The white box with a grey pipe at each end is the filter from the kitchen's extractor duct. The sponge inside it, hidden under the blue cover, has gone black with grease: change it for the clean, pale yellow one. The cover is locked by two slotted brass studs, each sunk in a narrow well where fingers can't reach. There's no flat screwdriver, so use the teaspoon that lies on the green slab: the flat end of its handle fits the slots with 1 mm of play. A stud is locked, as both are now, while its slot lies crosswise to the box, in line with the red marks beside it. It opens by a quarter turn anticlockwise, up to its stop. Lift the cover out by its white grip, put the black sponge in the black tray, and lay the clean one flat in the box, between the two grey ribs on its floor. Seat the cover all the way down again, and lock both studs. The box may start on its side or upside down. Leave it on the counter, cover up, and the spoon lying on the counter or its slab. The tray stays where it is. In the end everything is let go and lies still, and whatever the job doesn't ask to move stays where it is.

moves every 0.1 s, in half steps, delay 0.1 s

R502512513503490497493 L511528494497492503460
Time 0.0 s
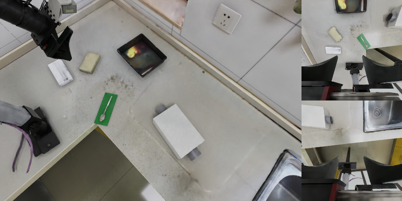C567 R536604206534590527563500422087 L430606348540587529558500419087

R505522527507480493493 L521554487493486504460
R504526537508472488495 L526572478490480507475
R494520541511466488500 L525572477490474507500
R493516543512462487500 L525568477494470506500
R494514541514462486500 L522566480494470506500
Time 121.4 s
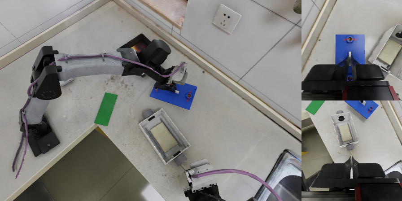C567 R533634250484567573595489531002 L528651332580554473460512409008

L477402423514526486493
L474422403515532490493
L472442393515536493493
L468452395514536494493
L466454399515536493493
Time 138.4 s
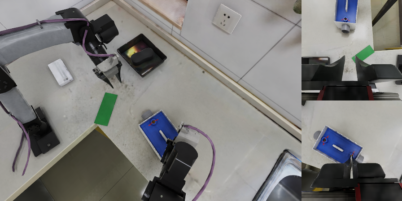C567 R525650271532573560588501452002 L469639331548566443422503437035

R511500483500568500499
R511500483500568500499
R512498487500568497499
R514498494500568497499
R515498495501566496499
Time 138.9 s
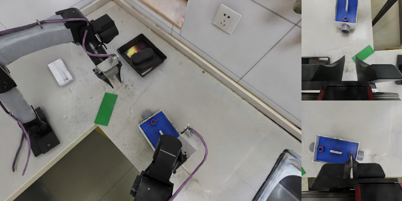C567 R524650270550574544565501424002 L469639331548566443422503437035

R515498495501566496499
R515498495503550494499
R514498497504534493499
R515498495503506494499
R518496495500486494499
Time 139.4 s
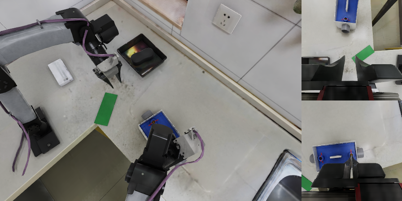C567 R524650269559574532545502411002 L469639331548566443422503437035

R513494495500484494499
R508492491500490497499
R505484491
R507476490504498496499
R508464491507500496499
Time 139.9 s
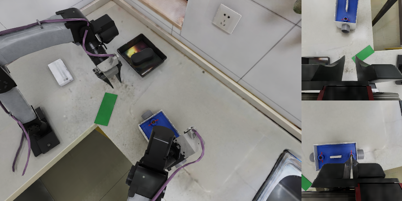C567 R525650270558573536552502414002 L469639331548566443422503437035

R508452491510500493499
R510440493514502491499
R510426493518502490499
R511432494515504490499
R513446495511504491499
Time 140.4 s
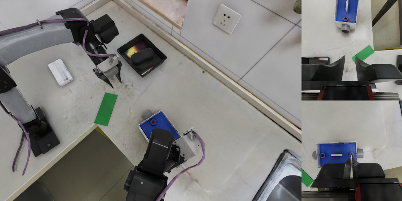C567 R524646269557572540553505415002 L469639331548566443422503437035

R514460497508504491499
R515462495507504493499
R515464495507504493499
R515462495507504493499
R515464495507506493499
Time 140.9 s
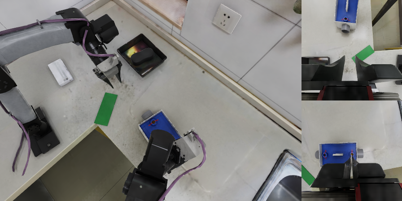C567 R524645269557571541553506416002 L469639331548566443422503437035

R513470498507504493499
R511480500503504494499
R508488500
R506492503
R504492504
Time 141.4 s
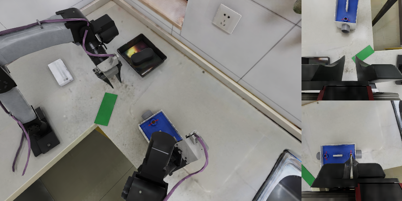C567 R525642268560569541552506415002 L469639331548566443422503437035

R502494504
R502496504
hold
hold
R500504500
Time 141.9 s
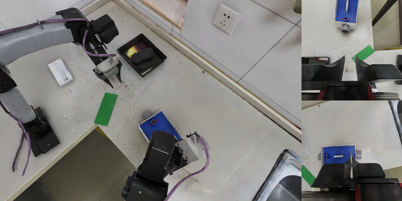C567 R526640269560568542552506415002 L469639331548566443422503437035

R500506500
R500506500
R500506500
R499506501
R499504501
R499504501
R492502512499484499499
R485498522499468499499
R477498530499456499499
R468500530497448497499
R465500531497444497499
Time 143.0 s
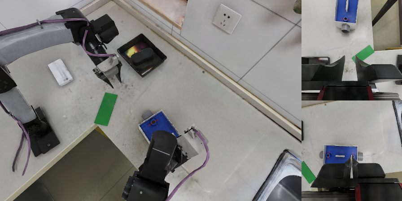C567 R525639273555567551564505424002 L469639331548566443422503437035

R462502528494442497499
R461502526494440497499
R458500529496440499499
R460498534499440499499
R460494539501438499499
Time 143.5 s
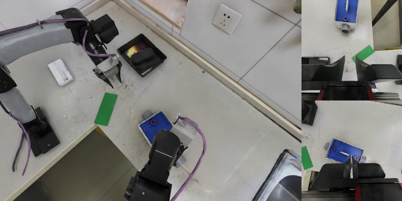C567 R520639277537568563586501448002 L469639331548566443422503437035

R461494543501438499499
R462496546501438499499
R460502545500438497499
R459506541499438499499
R458508538499438499499
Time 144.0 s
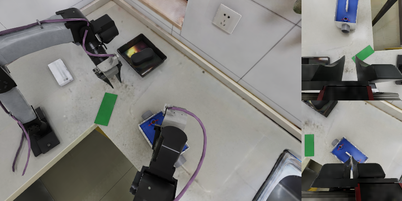C567 R516637284516568572598498480002 L469639331548566443422503437035

R460508539500438500499
R460508539500438500499
R459508541500438500499
R457510539501438499499
R458510538503438500499
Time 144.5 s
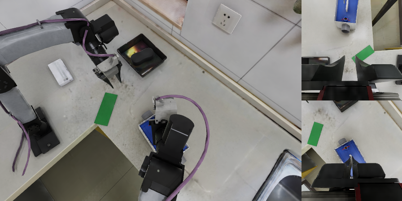C567 R512639291493570571599496514002 L469639331548566443422503437035

R457508536503440500499
R458508535504446501499
R463506531504452501499
R467504521506466503499
R471506519504472504499
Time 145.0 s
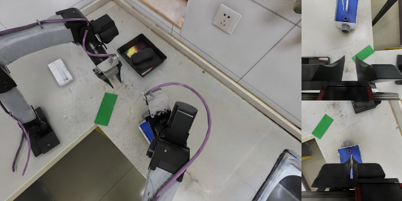C567 R508640296475572565591495540002 L469639331548566443422503437035

R471512516503476506499
R469518518500476506499
R469524515497476509499
R469520515499476507499
R472514515502478507499
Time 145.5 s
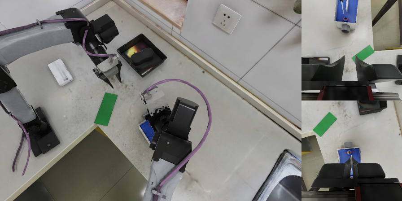C567 R507643298469573561587495549002 L469639331548566443422503437035

R473510511502484507499
R473506508502488507499
R475506506500490508499
R476508505500490508499
R475508506500492508499
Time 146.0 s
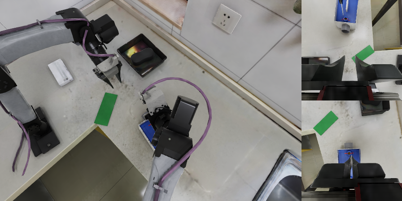C567 R507643299467572561585495553002 L469639331548566443422503437035

R480508503500494508499
R486506500500496506499
R489504500
R492504500
R494504500
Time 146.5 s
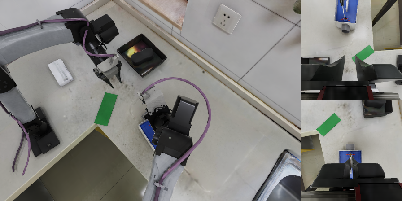C567 R505643300463571560584497555002 L469639331548566443422503437035

R497506500
R500504500
R501506499
R501504499
R501504499
R501504499
R501504499
R501504499
R501504499
R500504497
R500504497
R498504496497500500499
R500502497
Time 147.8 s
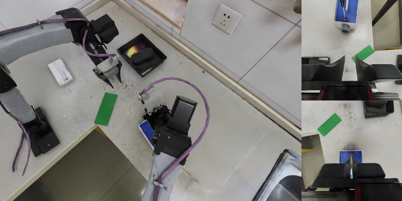C567 R504644300462571560583498555002 L469639331548566443422503437035

hold
R500506497
R500510497496500502499
R500512497
R500512500
R501512499496500502499
R501514499
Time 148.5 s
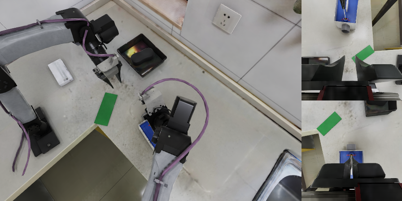C567 R504646300462572558583499555002 L469639331548566443422503437035

R501516499496500502499
R500516497494500503499
R500512497
R501512499
R500510497496500502499
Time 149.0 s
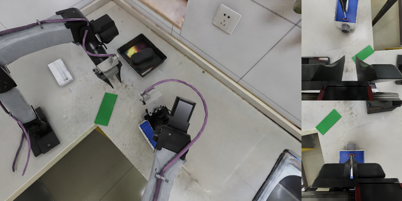C567 R504650300461573557583502555002 L469639331548566443422503437035

R500510497
R501508499
hold
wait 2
R500502500499518501499
R503502503500534500499
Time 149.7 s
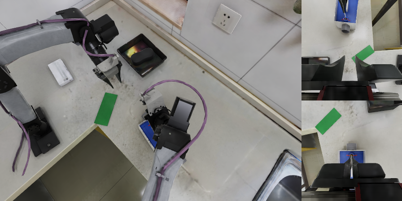C567 R504650300461572557584502555002 L469639331548566443422503437035

R504504496497550500499
R505502489492558500499
R507504487489564500499
R508504486490566502499
R508502483492568503499
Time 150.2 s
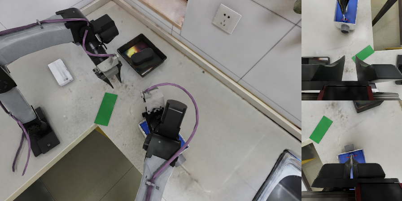C567 R505650302480571568596500528002 L469639331548566443422503437035

R508502483492568503499
R509502481493568504499
R511502480493568504499
R511502480493568504499
R512502478496568504499
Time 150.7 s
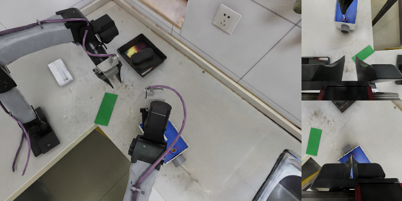C567 R505650301505572569600500492002 L469639331548566443422503437035

R512502478497568503499
R511502477497568503499
R509502479499568501499
R509502479499566501499
R511500483499566501499
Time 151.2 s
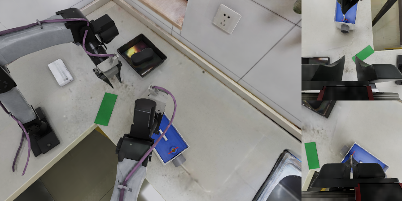C567 R505650300530572562590500457002 L469639331548566443422503437035

R511500488500566503499
R513500493503566500499
R514500494504566498499
R514500494503566497499
R514500494506566497499
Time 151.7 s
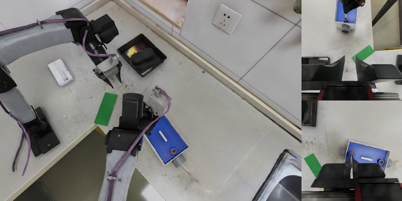C567 R505650299548575546569500428002 L469639331548566443422503437035

R514500494506566497499
R514500494506566494499
R514500497506548494499
R514500500510530493499
R517500500508504494499
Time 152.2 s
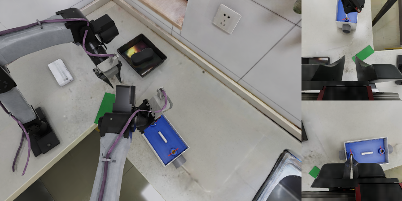C567 R504650298559575530545500411002 L469639331548566443422503437035

R518498498504486496499
R513496493500484497499
R505494489497488500499
R507486487499496501499
R508478488501498501499
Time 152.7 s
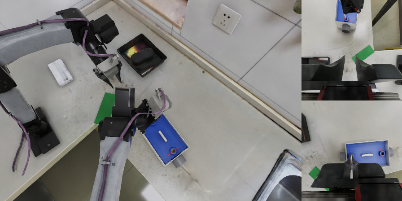C567 R505650299560572535550501414002 L469639331548566443422503437035

R508466488506500503499
R507456487509500503499
R505442489513500501499
R507428487514500500499
R510430490514502497499
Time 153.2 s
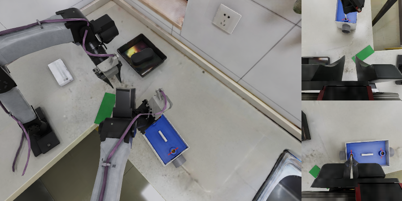C567 R504650298558573536552502414002 L469639331548566443422503437035

R511434491514502497499
R513444493513504495499
R513450493511504497499
R514450491510504496499
R514450491510504496499
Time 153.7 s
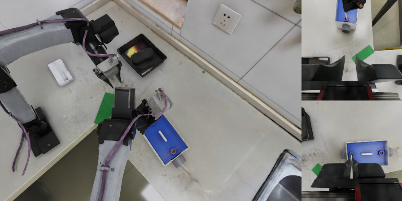C567 R504647298557573538552504415002 L469639331548566443422503437035

R513456493510504496499
R513470493506504497499
R511490494
R508504497
R504506498
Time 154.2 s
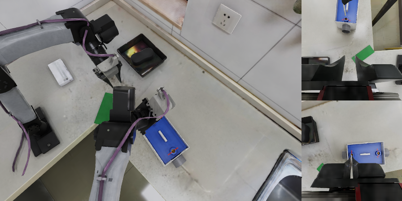C567 R505641298558570541551507414002 L469639331548566443422503437035

R503506500
R501506499
R500506500
R500506500
R501506501
R500506503
R500506503
R499506501
R500506503
R500504503
R515492481502504513499
R532480458502508524499
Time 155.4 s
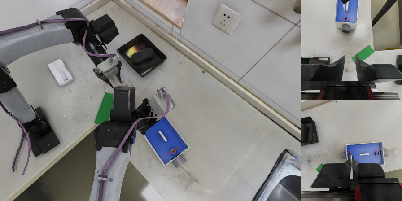C567 R506641296559571539551506414002 L469639331548566443422503437035

R532472458506508528499
R530462454514508532499
R523460450516506538499
R517468450515506536499
R520480447514506538499
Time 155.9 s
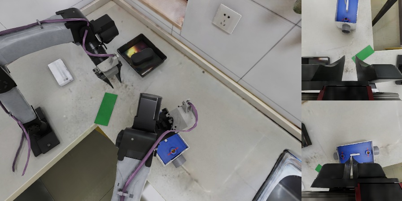C567 R518640285549581533541513410002 L469639331548566443422503437035

R518488443514506541499
R513488446514504538499
R517484447515504539499
R516482446515504539499
R512484450515502536499
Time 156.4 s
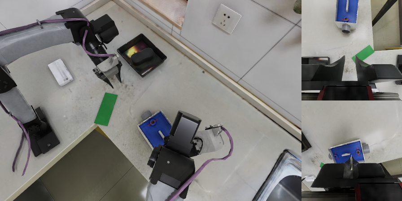C567 R528641272533589532528523407002 L469639331548566443422503437035

R514484447514502538499
R514484444514500538499
R512482453515498534499
R517480456516500535499
R516482454516498538499
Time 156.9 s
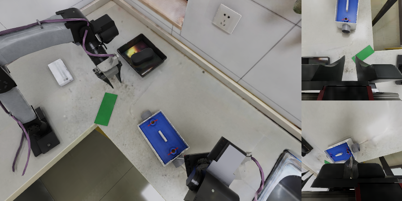C567 R536643258515594530513528405002 L469639331548566443422503437035

R516482466519498532499
R526492472521500533499
R523506470518500539499
R519504483516500532499
R519514485518502534499
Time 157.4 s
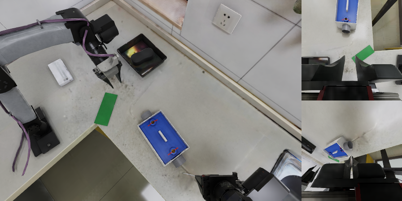C567 R544646245494595532497532405002 L469639331548566443422503437035

R519520485521502536499
R521538484521506542499
R522554482518508545499
R511532500518504531499
R509532505519504526499
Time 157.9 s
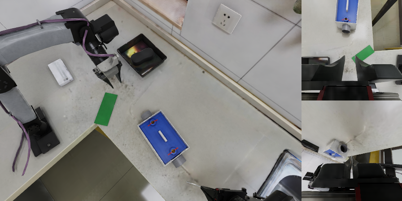C567 R549658237472589536481531407002 L469639331548566443422503437035

R509530505520504525499
R509524505518504522499
R506532508515502517499
R503526517516500507499
R502524521514500502499
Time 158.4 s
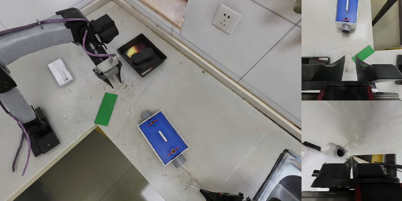C567 R550666235463584539474531409002 L469639331548566443422503437035

R498528517513500504499
R489524512509500508499
R488524510509500508499
R490520510510500507499
R492520512510500507499
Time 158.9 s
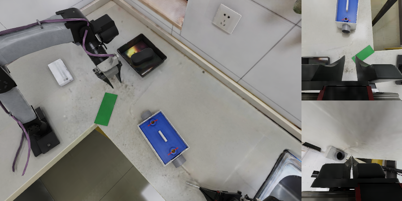C567 R551671236464584541475533409002 L469639331548566443422503437035

R490520510509500508499
R490520510509500505499
R490520510509500505499
R490514510509500505499
R490508510507500507499
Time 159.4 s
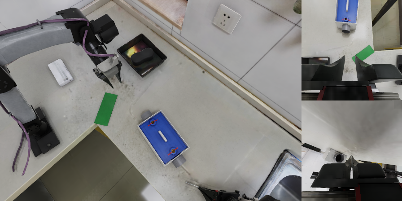C567 R551674236464584541475533409002 L469639331548566443422503437035

R490506510507500507499
R490504510509500505499
R492502512509500505499
R490502510509500505499
R493500507509500505499
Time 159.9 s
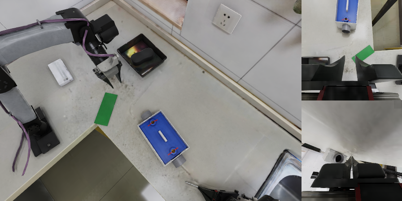C567 R550675236463583542474534410002 L469639331548566443422503437035

R494502506506500503499
R499500504
R499500501
hold
hold
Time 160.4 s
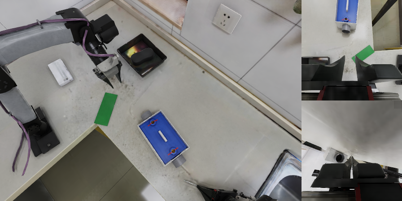C567 R550675237462581544473536411002 L469639331548566443422503437035

R501500499500498500529
R501500499500498500529
R503498500500500500521
R504498501
R504498501
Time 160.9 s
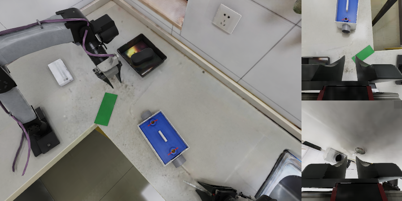C567 R549675237462581544474536411030 L469639331548566443422503437035

R503498500
R504478501
R503460500
R506428503
R509402503
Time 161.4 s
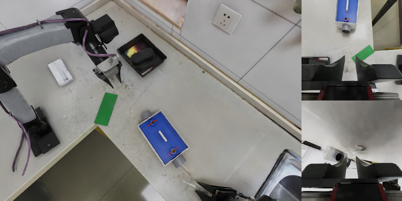C567 R548672236459580543473534410030 L469639331548566443422503437035

R511380505504500490500
R514368505504500487500
R514396505507500484500
R514430505508500483500
R506458503505500489500
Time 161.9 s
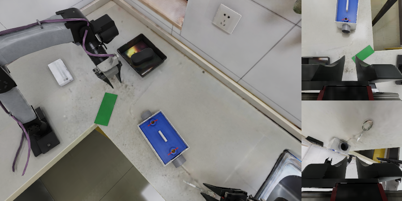C567 R550657237459580543473534410030 L469639331548566443422503437035

R501468501503500491500
R503468500503500491500
R504468501503500491500
R504470501503500491500
R503476500503500491500
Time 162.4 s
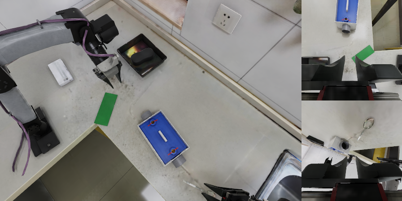C567 R550654237460581543473535410030 L469639331548566443422503437035

R500486500
hold
R499506499
R499508499
R499508499
R499506499
R499508499
R499506499
R499506499
R499506499
R499506499
R499506499
R499506499
R497506500
R497506500
R497504500
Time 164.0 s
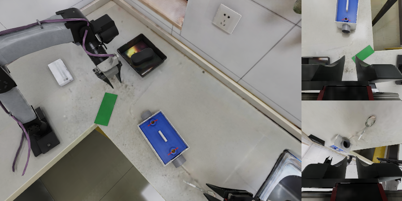C567 R550652237462581544474537411030 L469639331548566443422503437035

hold
hold
hold
hold
hold
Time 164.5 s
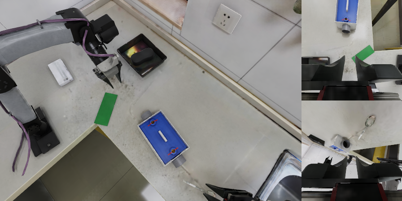C567 R550652237462581544474536410030 L469639331548566443422503437035

done
